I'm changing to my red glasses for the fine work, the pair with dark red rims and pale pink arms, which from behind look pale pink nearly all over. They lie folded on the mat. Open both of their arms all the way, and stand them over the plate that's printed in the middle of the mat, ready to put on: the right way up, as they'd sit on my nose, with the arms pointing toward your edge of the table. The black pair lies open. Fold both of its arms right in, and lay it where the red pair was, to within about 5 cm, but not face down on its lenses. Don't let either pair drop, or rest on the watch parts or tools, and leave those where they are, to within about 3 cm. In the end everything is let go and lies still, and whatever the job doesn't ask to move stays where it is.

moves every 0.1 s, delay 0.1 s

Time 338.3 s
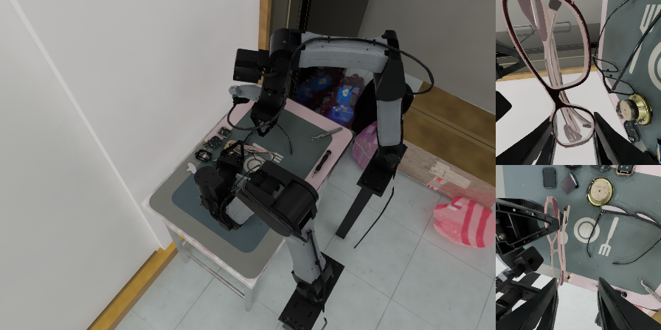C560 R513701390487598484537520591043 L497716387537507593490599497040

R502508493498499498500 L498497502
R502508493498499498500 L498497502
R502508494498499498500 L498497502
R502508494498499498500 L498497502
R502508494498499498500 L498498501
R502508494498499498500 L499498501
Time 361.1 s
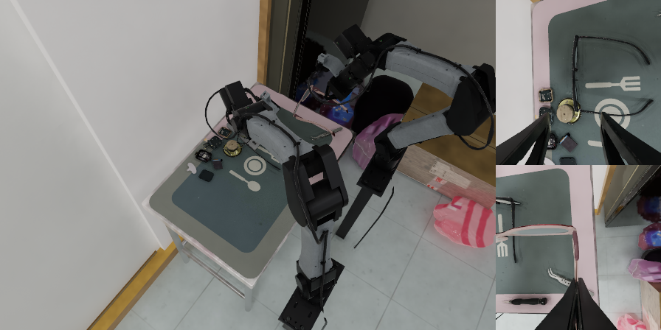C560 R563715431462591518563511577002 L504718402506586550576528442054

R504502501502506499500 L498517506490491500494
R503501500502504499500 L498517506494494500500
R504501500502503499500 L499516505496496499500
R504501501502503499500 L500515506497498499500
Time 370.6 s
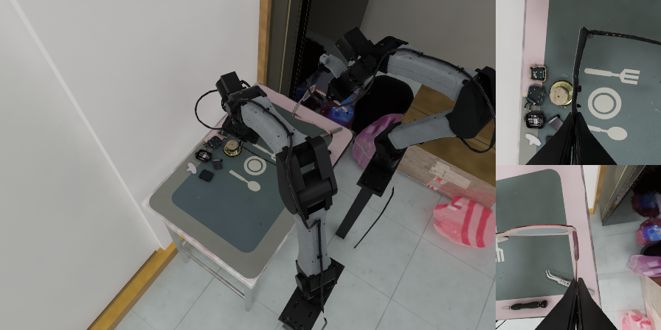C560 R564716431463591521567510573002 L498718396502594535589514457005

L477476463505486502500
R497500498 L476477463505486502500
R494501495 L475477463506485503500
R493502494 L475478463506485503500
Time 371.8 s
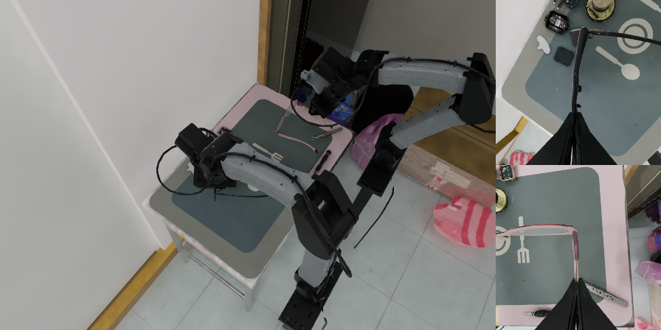C560 R549719419462590520562509577002 L479716359490594531600510500005

R479509485499507499500 L487490483505491504500
R478508486500508499500 L488491487505492504500
R472505484501507500500 L489491491505492505500
R473502486501506501500 L490491493505493505500
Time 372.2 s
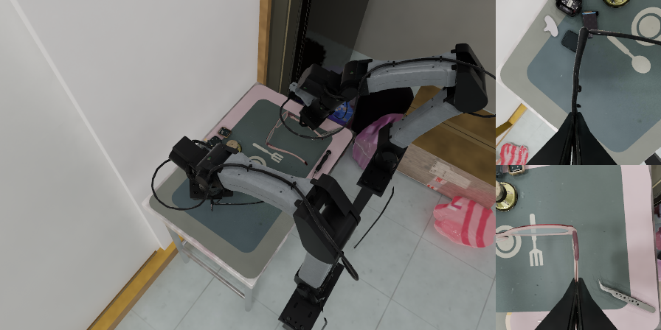C560 R542724411464591520564509577002 L476718353489595530599509510005

R470499487501506502500 L491489494505494505500
R465498485501506503500 L491487495505495505500
R469497488501506503500 L491485496504496505500
R473502490501506502500 L492484498504498506500
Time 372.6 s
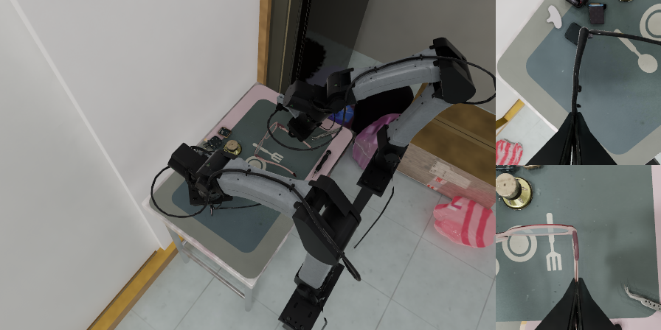C560 R533727404465592520564508576002 L476720351488595530599508515005

R475503491501506503500 L492483500504498506500
R478502494501505503500 L492484500504498506500
R483505497501504502500 L492483500504499506500
R484505499501504502500 L492483500504499506500
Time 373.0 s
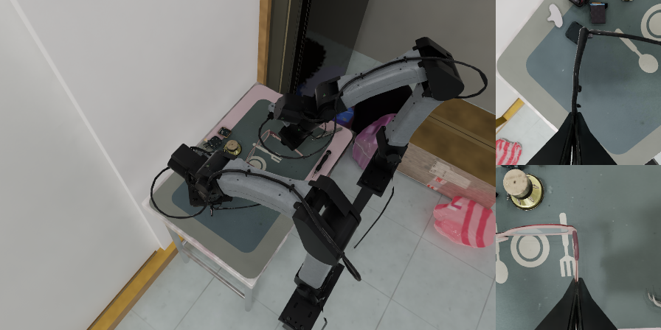C560 R528730400465592520565508575002 L476721351488595530599508515005

R486506499501503502500 L492483500504499506500
R488507499501503501500 L492483500504499506500
R490506500501503501500 L492483500504499506500
R493508500 L492483500504499506500
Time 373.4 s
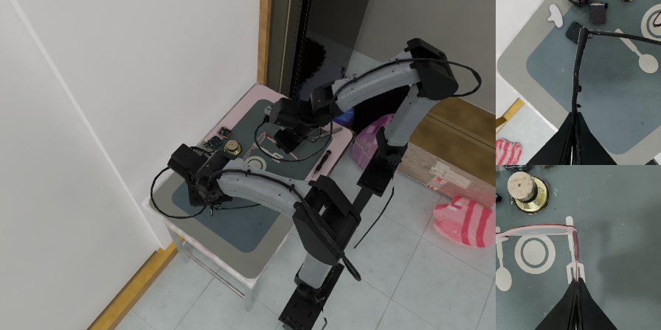C560 R525732399464591521566509575002 L476720351488595530598508516005

R493508500 L493485500504499505500
R495508501 L495489501503500504500
R497509501 L497494501
R497509501 L498496502
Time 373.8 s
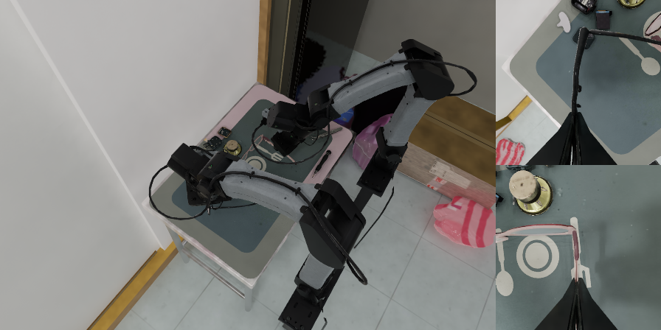C560 R523734398463591521566510574002 L474717351484593532598511517005

R498509501 L499497502
R500507502 L499497501
R501506503 L499497501
R501505503 L499497501
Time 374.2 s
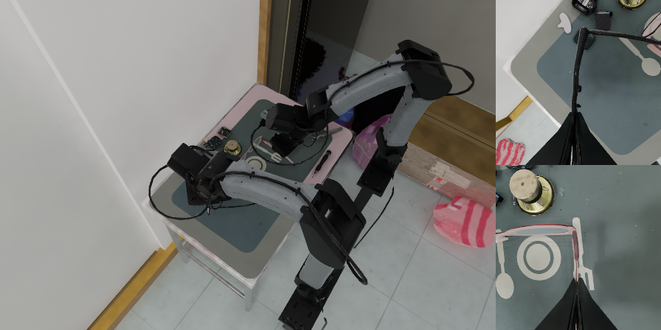C560 R522735398463590521566510574002 L474717351483593533598511517005

R501505503 L499497501
R501505503 L499497501
R501505503 L499497501
R501505503 L499497501
R501505502 L499497501
R500503501 L499497501
L499498502
L499499502
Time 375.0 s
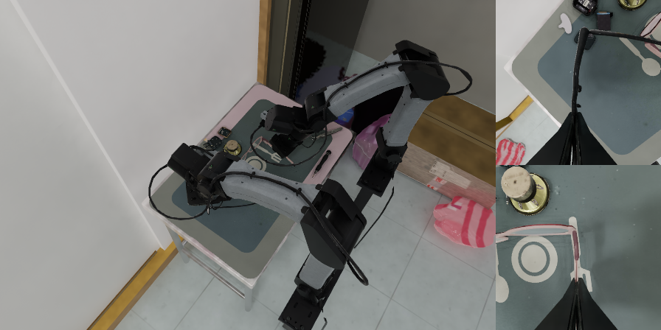C560 R522736398464591522568509573002 L474717351483593533598512517005

L500499501
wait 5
R499502500
R499504501
R499508501499500499500
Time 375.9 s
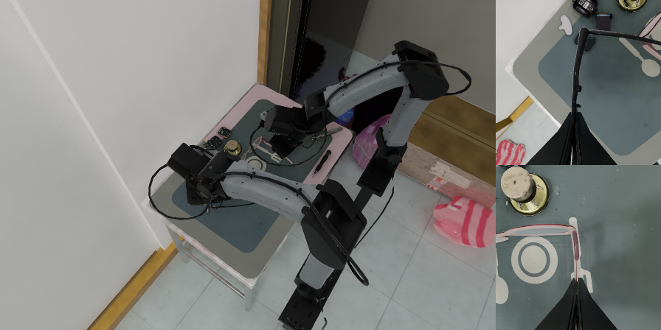C560 R522737398464591522568509573002 L474717351483593533598512517005

R501510501
R502512501499500497500
R503511501
R502511501
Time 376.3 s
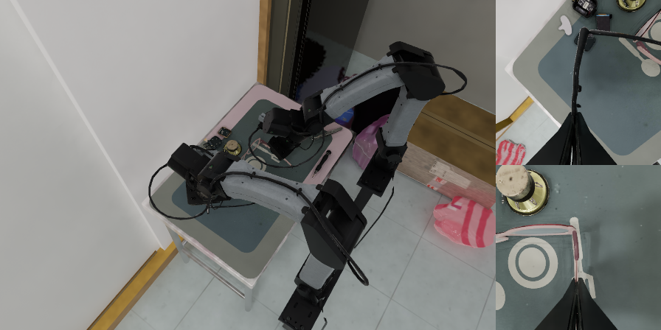C560 R521739398465591522568508573002 L474717351483593534598512517005

R502508501
R503508501
R504507501
R505507501
